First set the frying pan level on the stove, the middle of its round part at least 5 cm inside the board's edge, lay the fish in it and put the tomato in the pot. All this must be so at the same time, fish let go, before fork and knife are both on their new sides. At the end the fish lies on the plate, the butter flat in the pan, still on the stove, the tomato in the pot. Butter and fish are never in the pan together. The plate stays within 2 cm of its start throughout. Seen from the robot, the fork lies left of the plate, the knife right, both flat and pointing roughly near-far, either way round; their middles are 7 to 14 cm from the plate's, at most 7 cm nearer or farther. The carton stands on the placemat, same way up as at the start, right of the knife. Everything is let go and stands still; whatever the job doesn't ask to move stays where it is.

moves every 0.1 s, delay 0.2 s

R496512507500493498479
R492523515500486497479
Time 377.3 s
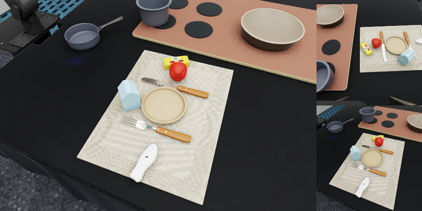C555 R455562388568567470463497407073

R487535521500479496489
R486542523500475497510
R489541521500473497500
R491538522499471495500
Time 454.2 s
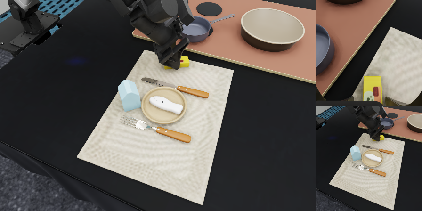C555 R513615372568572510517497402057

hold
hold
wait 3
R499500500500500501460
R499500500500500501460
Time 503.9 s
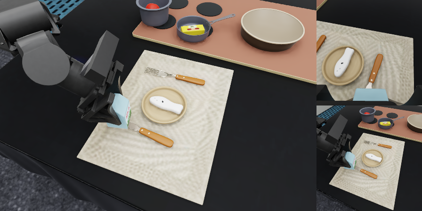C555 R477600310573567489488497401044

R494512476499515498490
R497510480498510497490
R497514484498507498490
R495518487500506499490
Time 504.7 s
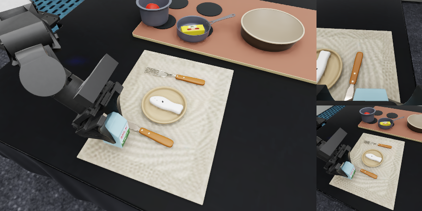C555 R474605302571566476471495404044

R495517491500504499490
R496515493501504499490
R496511492500504499490
R496509493500504499490
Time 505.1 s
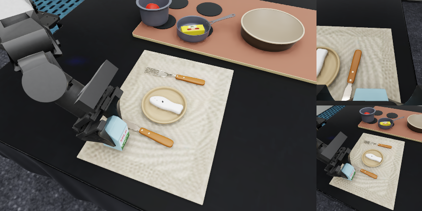C555 R474607301571566475471495404044

R496509493500504499490
R495510494501504499490
R495508495501503500490
R497504495
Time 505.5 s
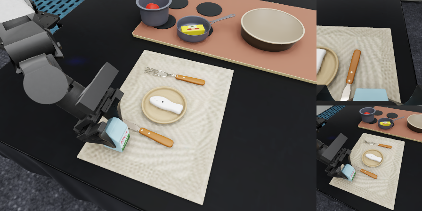C555 R474609301571566475470495405044

R499502496
hold
R502499500
R502498501
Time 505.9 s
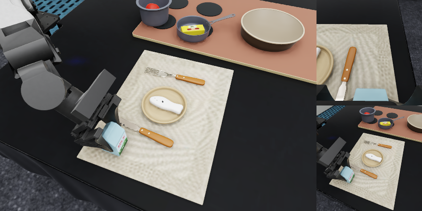C555 R472611299570566473467496406044

R502498501
R502498501
R502498501
R502498501
R501498501
R501498500
R501498500
R501498500
R501498500
R501498500
R501498500
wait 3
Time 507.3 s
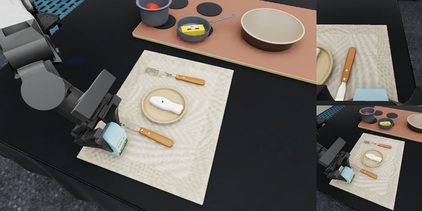C555 R472610299570566473467496406044

R499502502
R499502502
R499502502501500500520
R499502502501500500520
R500501502501500500519
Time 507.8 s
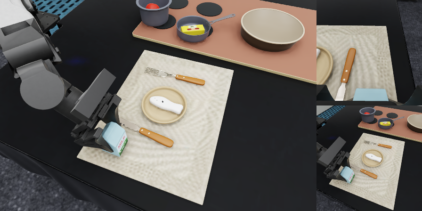C555 R472610299570565473467496406044

R500502502
R500502502
R499501501
R499502501
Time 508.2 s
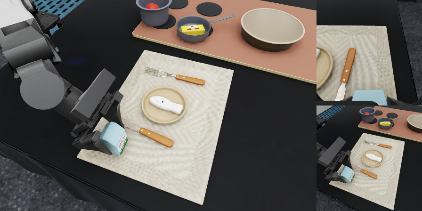C555 R472610299570565473467496406062

hold
R500485502
R499468502
R496452505
R493441507
R486450518
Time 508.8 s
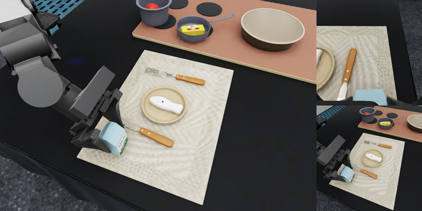C555 R472606299570566473467496406062

R479454527
R481459523
R487463514
R493471505497500498500
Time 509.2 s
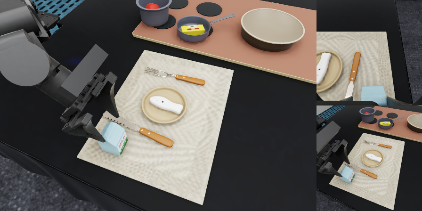C555 R470598303569567474467498405062

R494482504
R494485504
R495483502
R496482500
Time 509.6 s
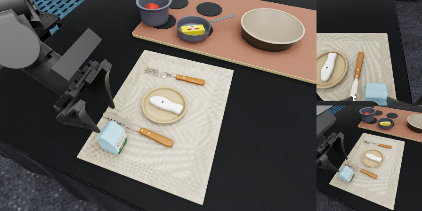C555 R469594305569567474467497405062

R497486499
R499494500
R500503501
R501507501
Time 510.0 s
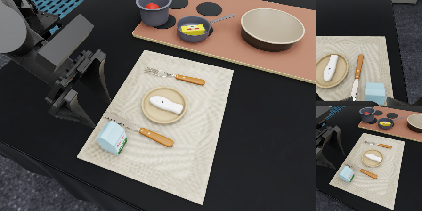C555 R468588305571565472467496406062

R501506501
R501506501
R501506501
R501506500
R501506500
R501505500
R501506500
R501505500
R501505500
R501505500
R501505500
R501505500
R501505500
R501504500
R501504500
R501503500
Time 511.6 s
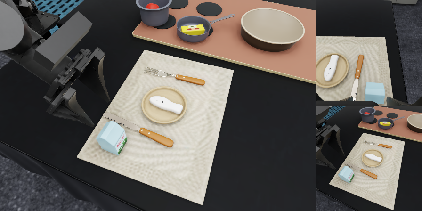C555 R467588305571565472467495406062

hold
hold
hold
hold
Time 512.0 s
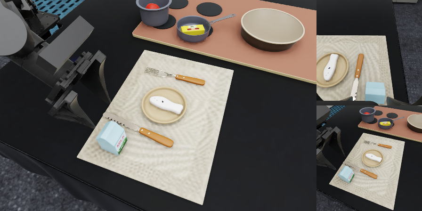C555 R467589305570566473467496406062

hold
hold
hold
hold
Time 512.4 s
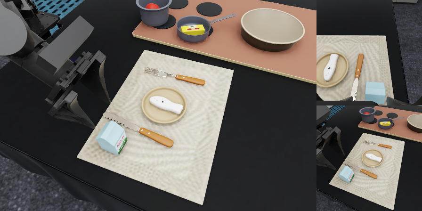C555 R467589305570566473467496406062

done
